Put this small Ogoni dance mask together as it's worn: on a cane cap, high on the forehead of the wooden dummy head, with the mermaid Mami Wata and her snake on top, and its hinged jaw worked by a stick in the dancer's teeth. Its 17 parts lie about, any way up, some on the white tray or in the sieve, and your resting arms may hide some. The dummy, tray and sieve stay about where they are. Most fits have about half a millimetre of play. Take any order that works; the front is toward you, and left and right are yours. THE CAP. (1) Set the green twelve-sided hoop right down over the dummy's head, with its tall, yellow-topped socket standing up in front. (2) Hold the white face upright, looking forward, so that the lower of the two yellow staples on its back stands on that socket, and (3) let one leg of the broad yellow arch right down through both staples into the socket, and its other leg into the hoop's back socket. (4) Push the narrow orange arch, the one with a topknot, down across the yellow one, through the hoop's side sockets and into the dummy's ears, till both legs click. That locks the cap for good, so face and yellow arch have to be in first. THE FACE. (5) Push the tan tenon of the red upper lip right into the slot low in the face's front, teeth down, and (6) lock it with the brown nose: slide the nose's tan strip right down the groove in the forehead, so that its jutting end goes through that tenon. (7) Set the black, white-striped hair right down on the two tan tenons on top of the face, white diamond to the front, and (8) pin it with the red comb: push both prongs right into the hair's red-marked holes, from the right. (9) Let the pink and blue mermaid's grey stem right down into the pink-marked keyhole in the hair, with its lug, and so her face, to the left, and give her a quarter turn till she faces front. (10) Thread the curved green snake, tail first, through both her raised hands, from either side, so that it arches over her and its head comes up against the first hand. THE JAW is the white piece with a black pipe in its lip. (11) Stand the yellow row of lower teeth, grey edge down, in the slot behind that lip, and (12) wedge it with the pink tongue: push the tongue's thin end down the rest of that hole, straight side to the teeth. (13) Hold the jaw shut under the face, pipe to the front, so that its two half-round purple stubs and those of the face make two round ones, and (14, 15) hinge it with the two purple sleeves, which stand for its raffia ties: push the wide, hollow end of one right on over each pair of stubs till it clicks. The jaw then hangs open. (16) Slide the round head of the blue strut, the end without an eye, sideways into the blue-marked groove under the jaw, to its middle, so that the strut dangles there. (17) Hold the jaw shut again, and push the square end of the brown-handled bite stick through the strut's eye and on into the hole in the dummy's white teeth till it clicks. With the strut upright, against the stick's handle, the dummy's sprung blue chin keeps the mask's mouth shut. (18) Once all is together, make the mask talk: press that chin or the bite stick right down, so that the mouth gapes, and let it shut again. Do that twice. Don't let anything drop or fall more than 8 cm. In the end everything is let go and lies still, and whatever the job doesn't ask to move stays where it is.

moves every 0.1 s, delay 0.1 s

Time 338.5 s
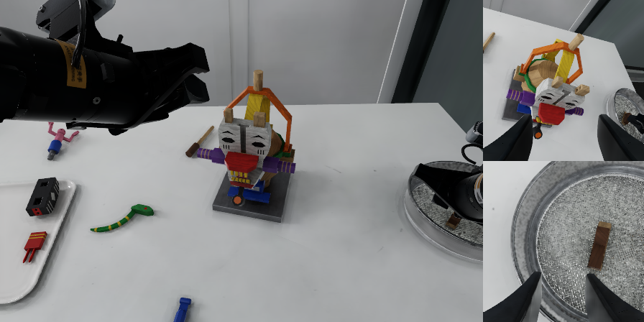C540 R581600341516580558583521448031 L486546329548547574584452476051

R515505505491508496500 L501505495
R514504505492508496500 L500504496
R511503504493507497500 L500503496
R508503502495505497500 L500502497
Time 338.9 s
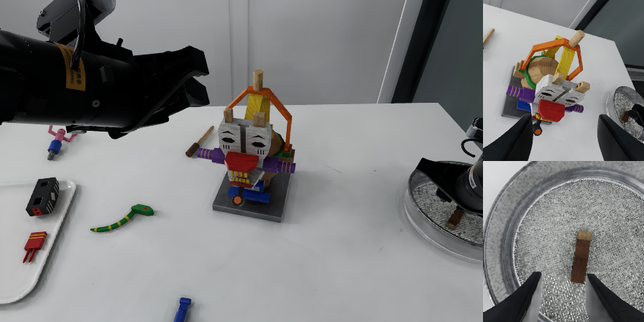C540 R586602344524584549578513439031 L486547328548548573584452477051

R506502501495505498500
R507502501494507498500
R508501501493508497500
R508501500492509497500
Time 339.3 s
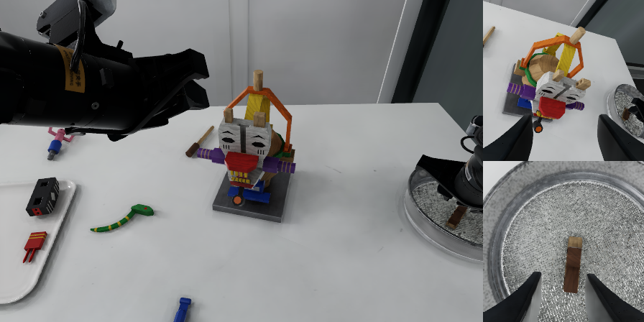C540 R588603345529586543574508433031 L486547328548549573585452477051

R506501499494506498500
R503501499497504499500
hold
hold
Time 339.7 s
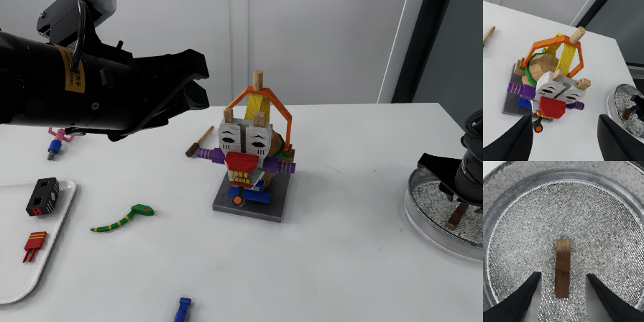C540 R590604345533587537571503429031 L486547328548549573585452477051

hold
hold
hold
hold
hold
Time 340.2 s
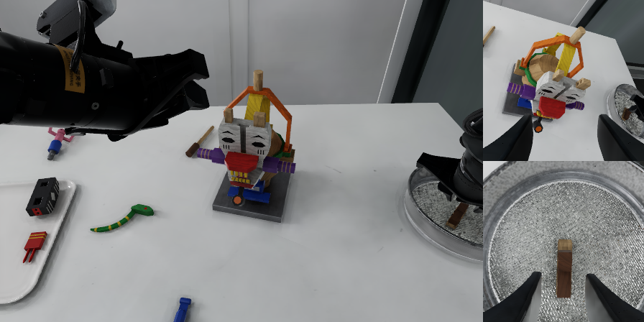C540 R589603345533587537570503429031 L486547328548549573585452477051

hold
R504507503
R506513505500499499500
R506515506
